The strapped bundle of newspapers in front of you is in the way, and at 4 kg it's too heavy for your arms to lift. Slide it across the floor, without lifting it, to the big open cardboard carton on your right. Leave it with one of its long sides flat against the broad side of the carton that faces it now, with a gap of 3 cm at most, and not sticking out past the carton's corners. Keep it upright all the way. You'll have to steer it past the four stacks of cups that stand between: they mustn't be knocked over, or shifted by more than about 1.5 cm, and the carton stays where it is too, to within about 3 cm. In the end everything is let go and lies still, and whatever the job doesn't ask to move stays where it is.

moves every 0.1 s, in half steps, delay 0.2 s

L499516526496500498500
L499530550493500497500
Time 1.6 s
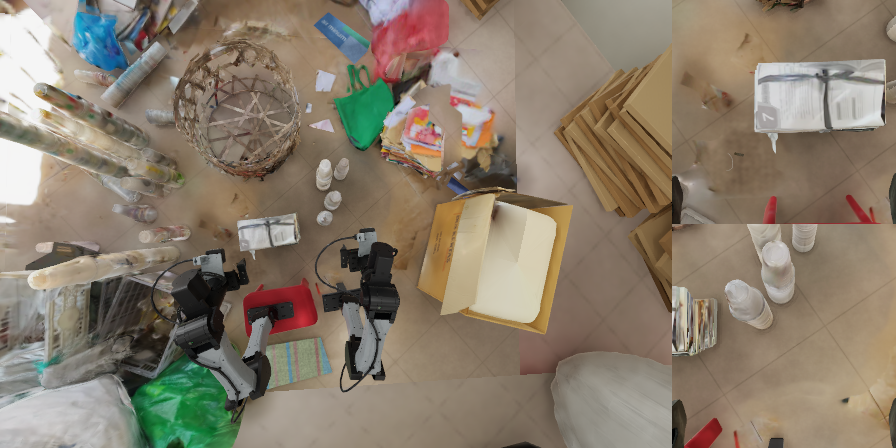C584 R536689237492589546599502513098 L431689224494588547599500512098

L499542572491500496500
L498530556493498497500
L502526554496496498500
L503524561498496499500
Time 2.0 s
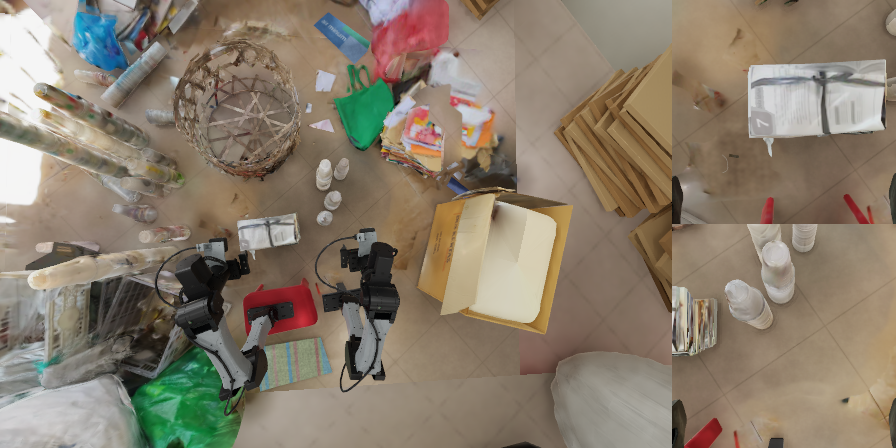C584 R536689237492589546599502513098 L431697233498591541599497510098

L507532571496496498500
L503524556
L505522555500496500500
L507520561502496501500
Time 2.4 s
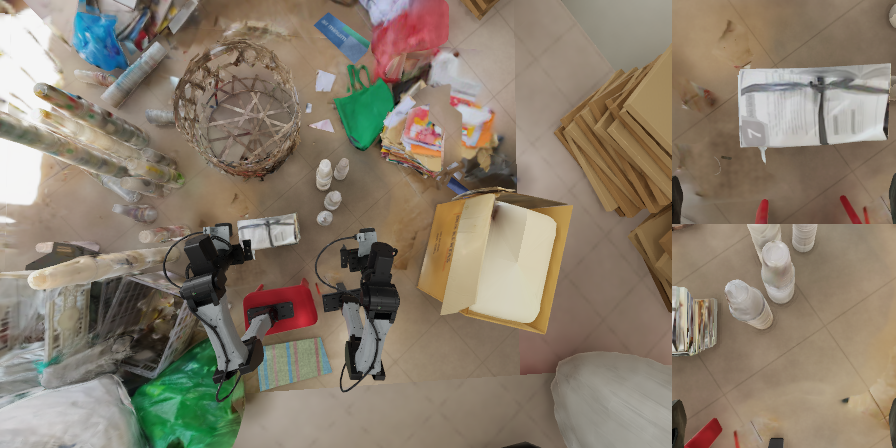C584 R536689237492589546599502513098 L432705241500594535599496511098

L511534571500496500500
L508526554
L510526551500496500500
L512528554500496500500
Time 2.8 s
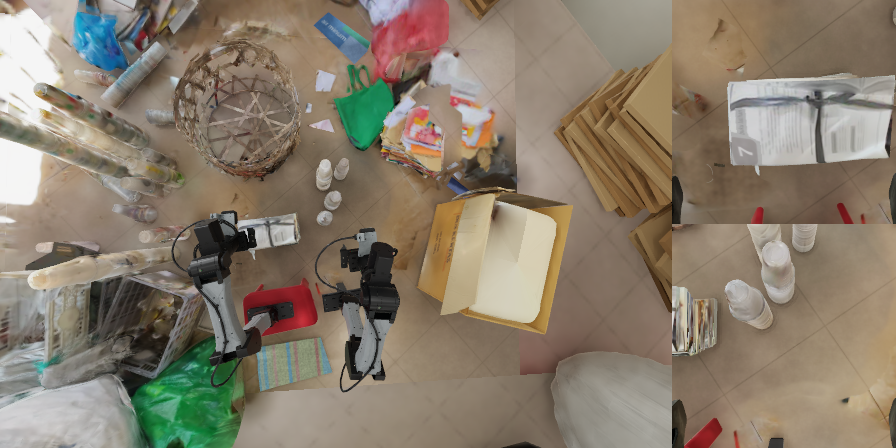C584 R536689237492589546599502513098 L434713250501595531599496511098

L518544566497498501500
L513532552
L515532549499496502500
L515530553501496503500
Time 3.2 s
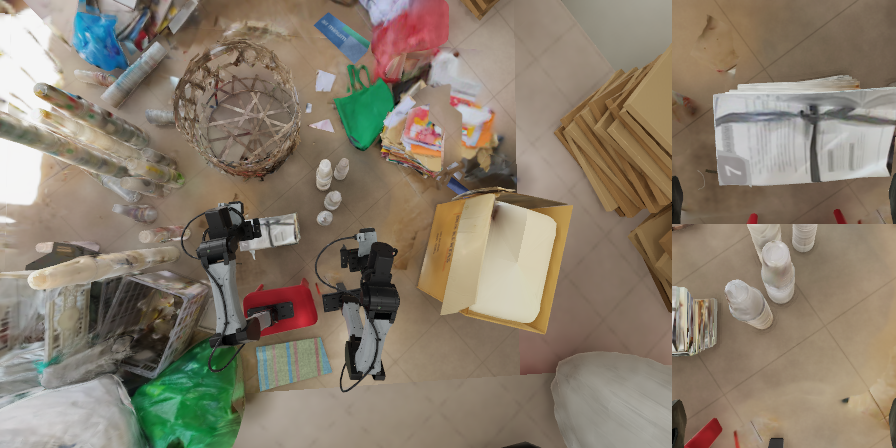C584 R536689237492589546599502513098 L436722256502597526599495511098

L521544560501496503500
L516536547
L517538543499496502500
L519542544499496502500
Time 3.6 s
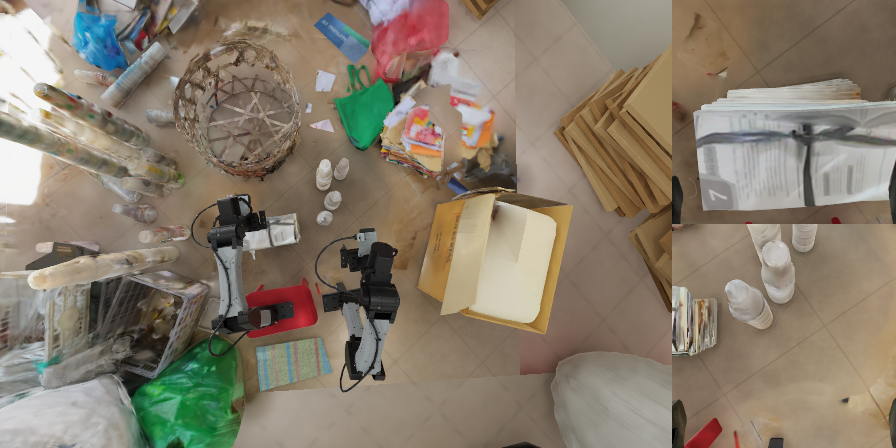C584 R536689237492589546599502513098 L439730263501597523599496511098

L527556552497496503500
L521542541
L521540541501496503500
L523542541503496503500
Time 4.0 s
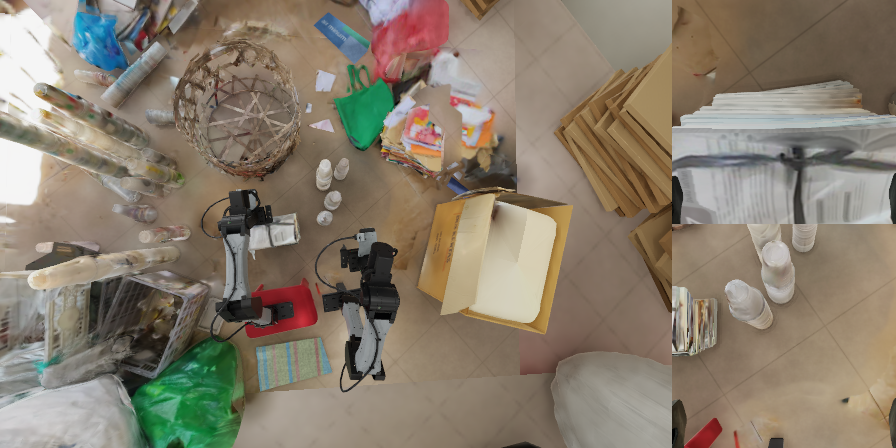C584 R536689237492589546599502513098 L443741267501598517599497512098

L526554543499496502500
L523544535
L520536533501496503500
L516524532505496504500
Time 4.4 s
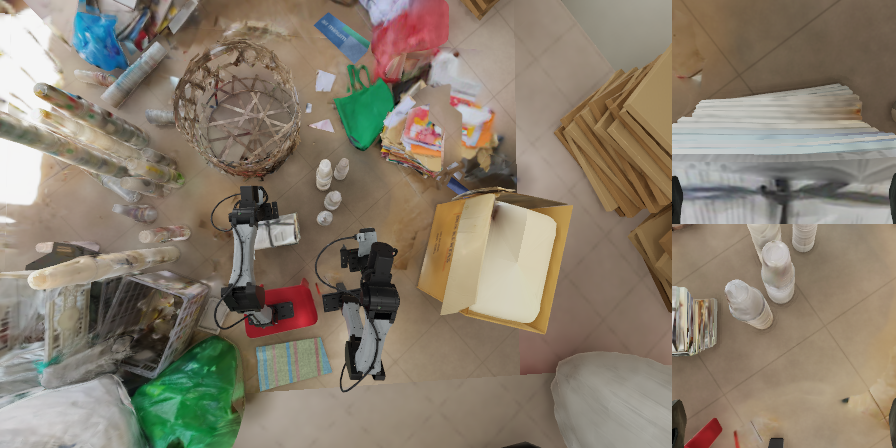C584 R536689237492589546599502513098 L447751270501599513599498512098

L516522532505498504500
L516522527
L512518527
L511512525504496502500
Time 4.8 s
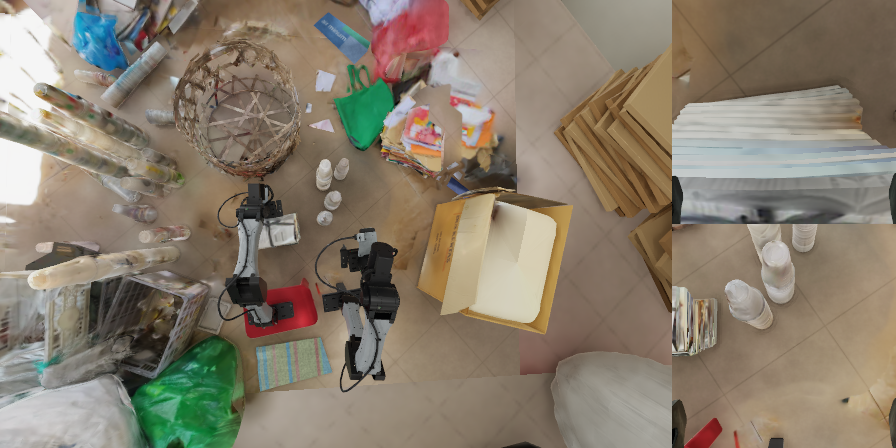C584 R536689237492589546599502513098 L449756272500599512599499512098

L510510522
L510510522
L510508522503498503500
L509508524
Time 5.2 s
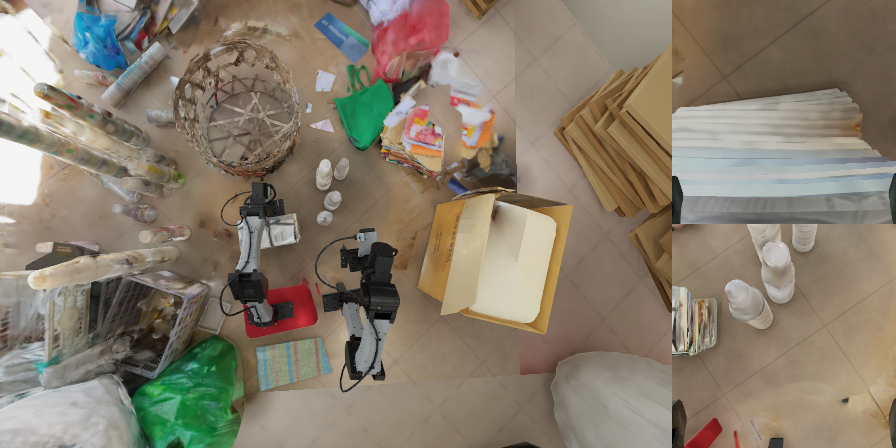C584 R536689237492589546599502513098 L451760273500599511599499513098

L507504523505500503500
L504498520505498503500
L503494521505498503500
L504494520505498503500
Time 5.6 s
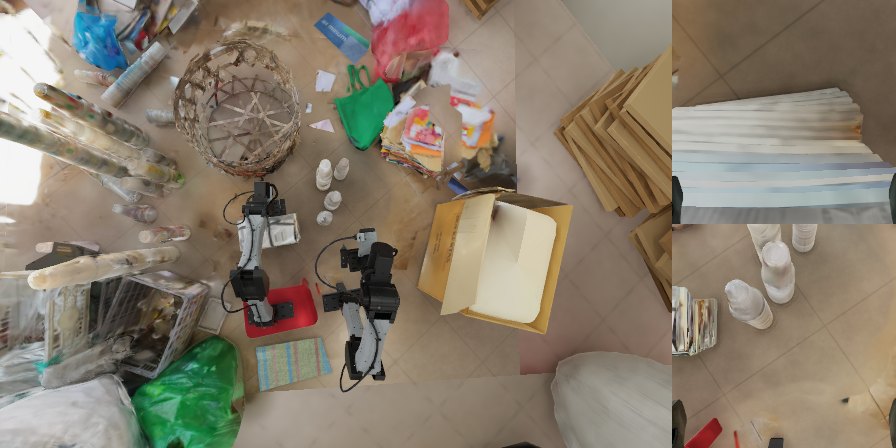C584 R536689237492589546599502513098 L451761273499599510599499513098

L504494520505498503500
L503494517505500503500
L502496514
L500498509
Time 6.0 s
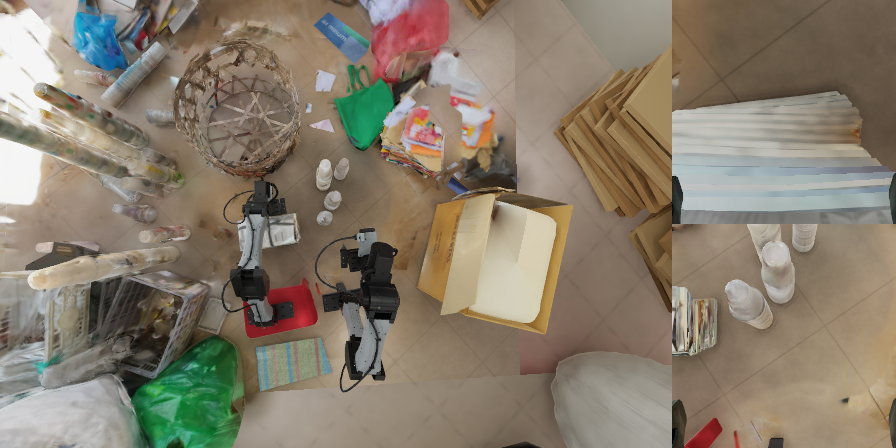C584 R536689237492589546599502513098 L452761274499599511599500513098

L499498506
L500498504
hold
hold
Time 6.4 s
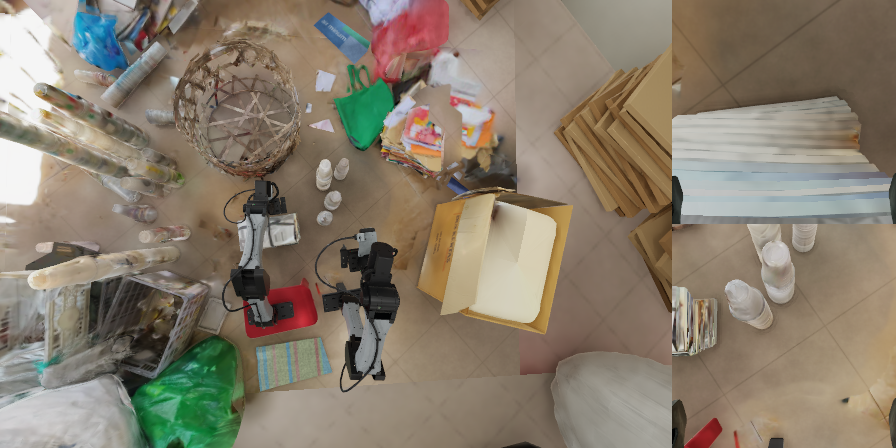C584 R536689237492589546599502513098 L452760276498599513599500513098

hold
hold
L499528502492500498500
L498556504484500497500
L497580497476498495500
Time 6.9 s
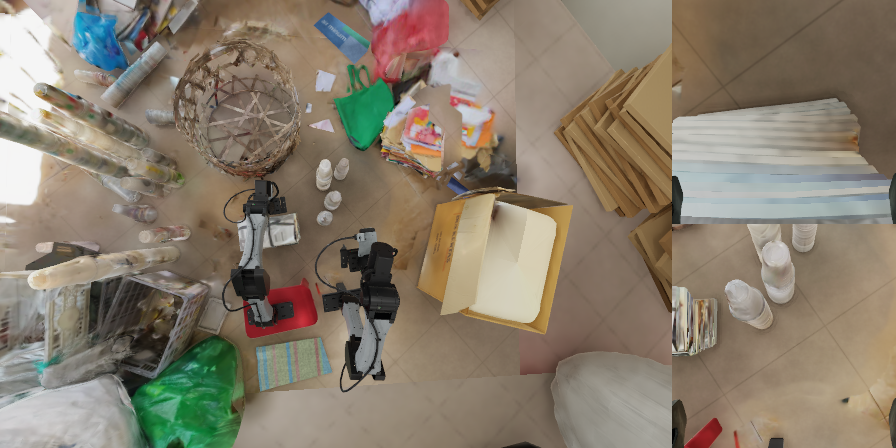C584 R536689237492589546599502513098 L452762277498599512599500513098

L498586490474498494500
L496578489477498494500
L498572490477498494500
L506548463483500494500
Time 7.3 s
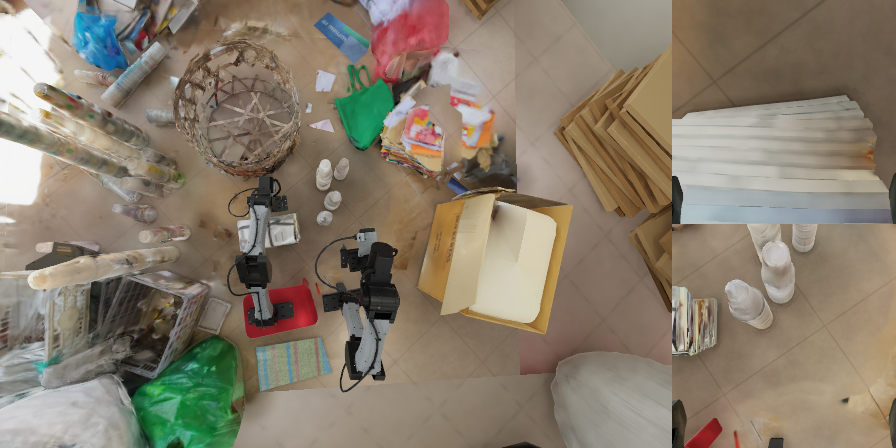C584 R536689237492589546599502513098 L452777277498600498599502513098

L514526436488500492500
L512506435492500494500
L515484445491502491500
L520492428478506490500
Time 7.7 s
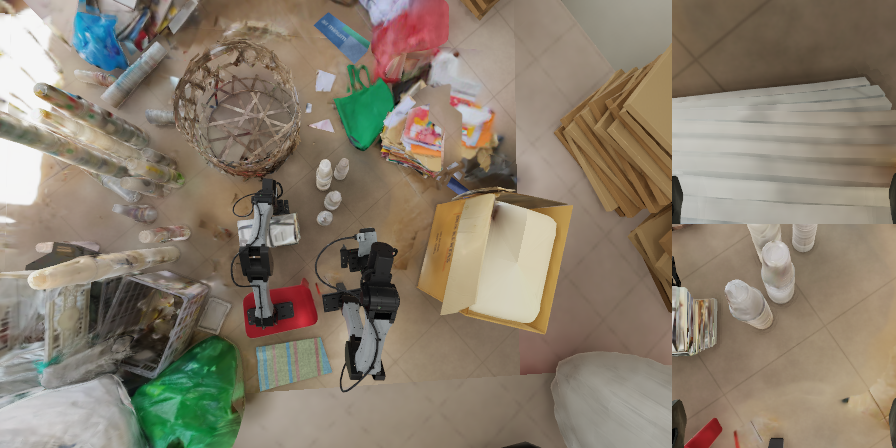C584 R536689237492589546599502513098 L452785272498600494599502513098

L524500416472506489500
L528506407467508487500
L536506389463520489500
L545506375460532490500
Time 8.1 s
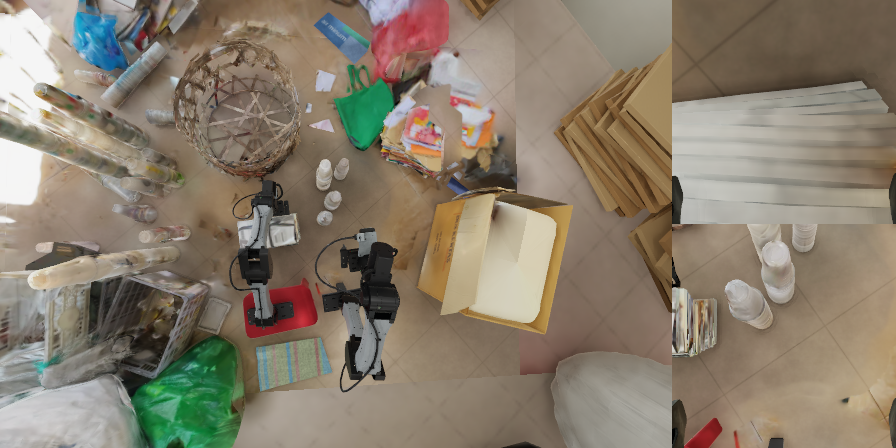C584 R536689237492589546599502513098 L453784271499600494599502512098

L547506365458544491500
L547508361457552493500
L537506363458556496500
L527504365461556499500
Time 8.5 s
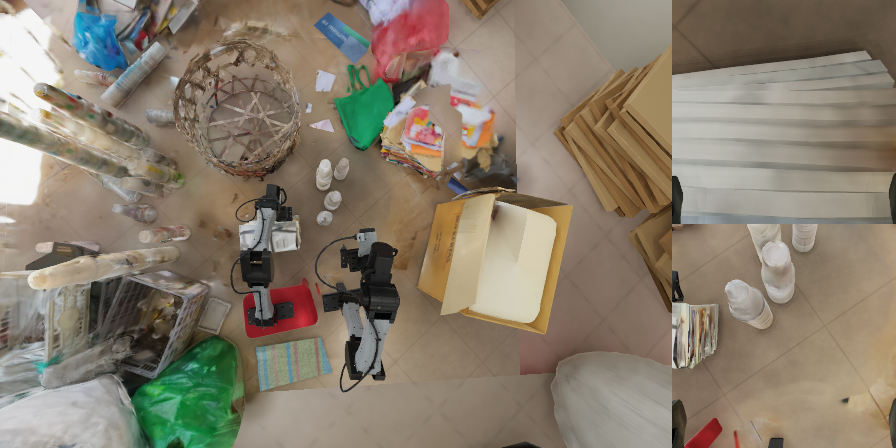C584 R536689237492589546599502513098 L458783261500599484600501502098

L514502365459550503500
L499500369460542506500
L487498381464532507500
L478496386464526510500
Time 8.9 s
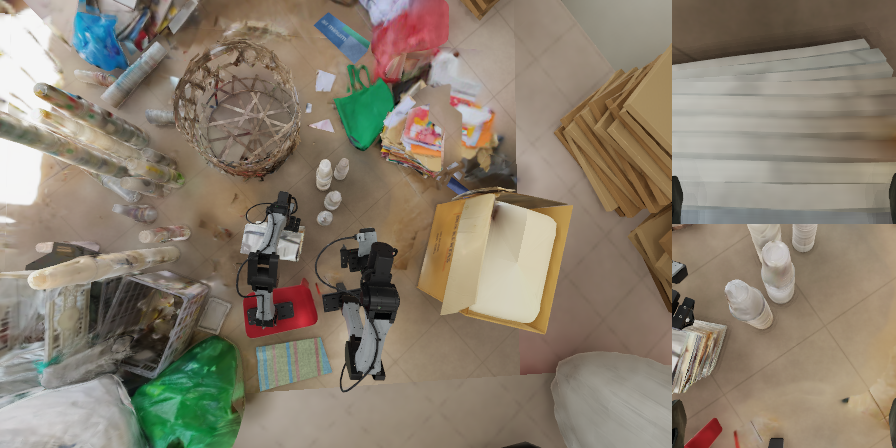C584 R536689237492589546599502513098 L466784252496598478597499477098

L473494401469516510500
L467494414471508511500
L471488449482500509500
L478484481490496507500
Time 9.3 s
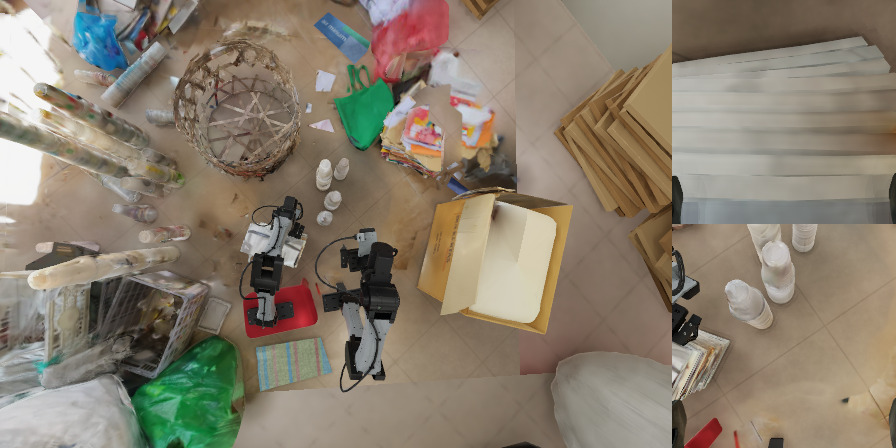C584 R536689237492589546599502513098 L468784247494597476594498466098

L479484484492494507500
L485454500503492503500
L490428517514492498500
L491382515525490494500
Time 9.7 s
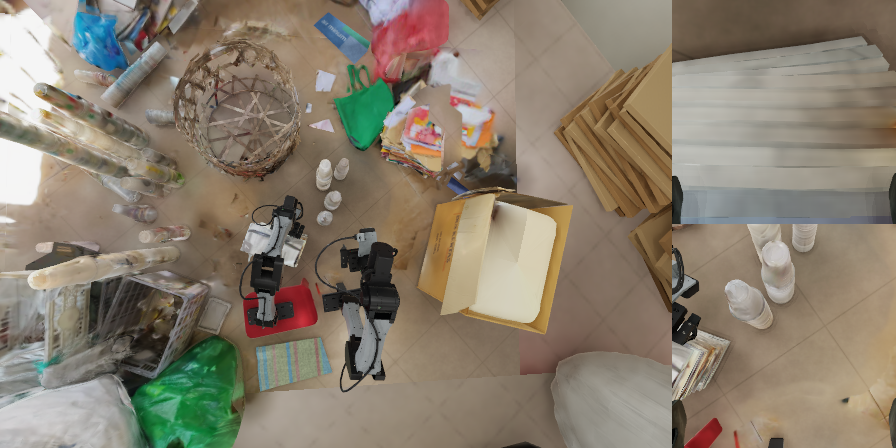C584 R536689237492589546599502513098 L468783248493597476594498466098

L490344513536492490500
L467358500532478488494
L446400484517466486494
L429456472500454487490
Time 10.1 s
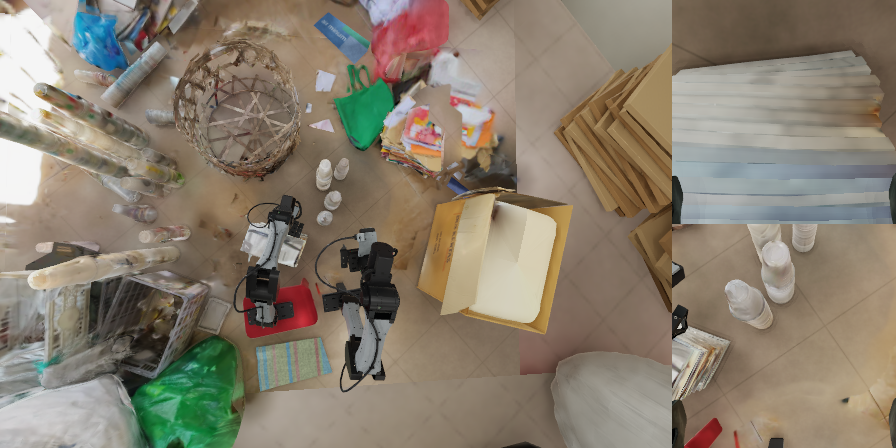C584 R536689237492589546599502513098 L467763252496600493595501469096

L427486466489450486492
L436488466489448486489
L439488470492448485493
L442486469492446485490
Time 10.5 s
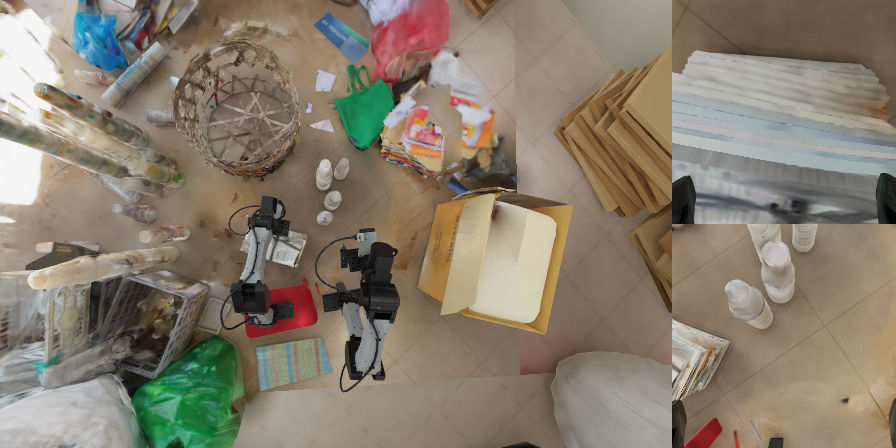C584 R536689237492589546599502513098 L454759251502600492600497494082

L443486467491446482493
L445486466491446482491
L448486469492446483494
L451488473494446484500
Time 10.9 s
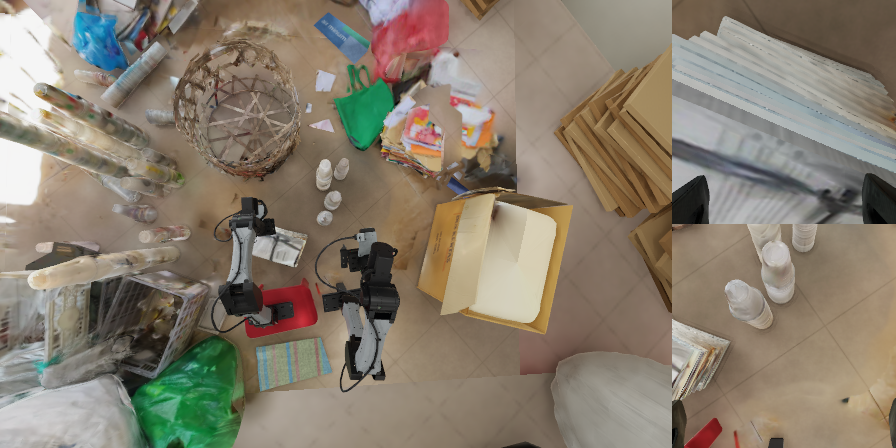C584 R536689237492589546599502513098 L443759248510599490597493522070

L453490478494446484500
L456494480492446483500
L457496482492446485500
L455498488492446485500
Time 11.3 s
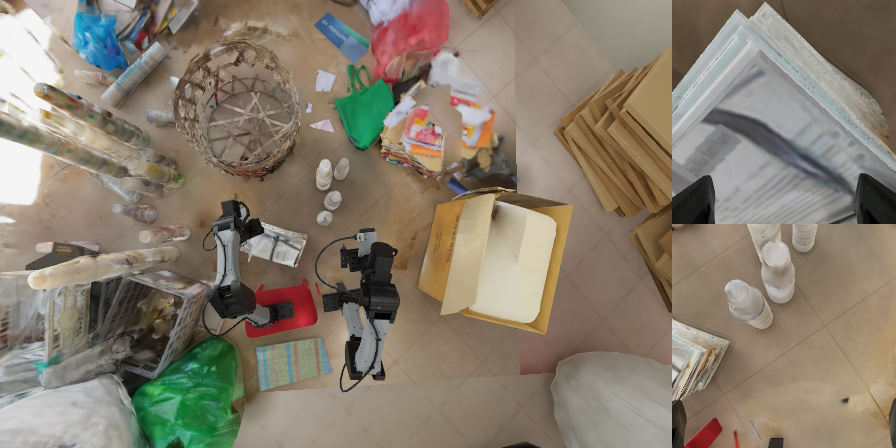C584 R536689237492589546599502513098 L433758246517598491587489548067

L454502490492446483500
L452502489492444483500
L453502487492444483500
L458500487492448483500
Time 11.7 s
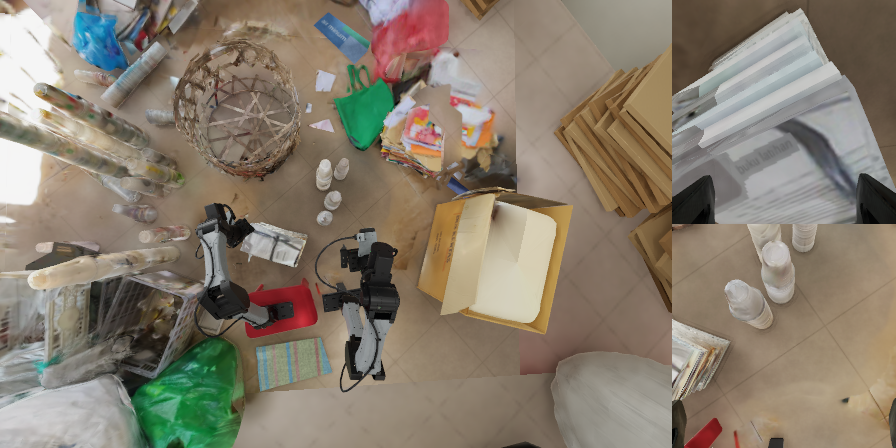C584 R536689237492589546599502513098 L424759245524597493571487570067

L465498486492454483500
L472498489493460486500
L485496493497474488500
L490496493498478490500
